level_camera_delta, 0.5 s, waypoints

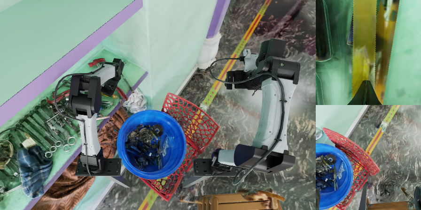R 331 562 419, 0 88 47, 100 1 -1, 98. L -291 839 552, -47 88 8, 25 5 97, 0. Camera 868, 1 87 49, 100 -1 0

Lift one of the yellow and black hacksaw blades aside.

R500500500500500500500 L500499500497499499501
